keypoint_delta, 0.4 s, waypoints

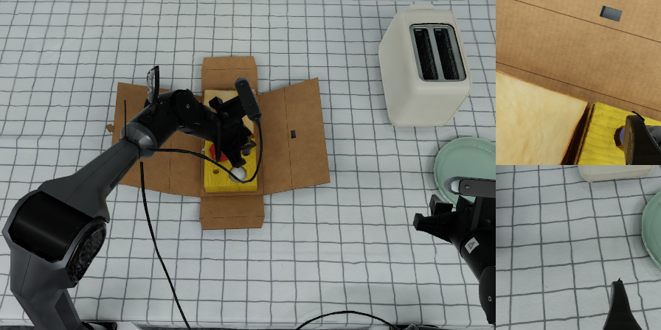R 326 664 216, 7 70 71, 100 0 -10, 35. L -3 756 380, 53 83 17, 33 -2 -94, 18. Camera 857, 0 92 39, 100 0 0

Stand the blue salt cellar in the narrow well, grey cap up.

R500500500496500500505500499 L501508502492501513504501480
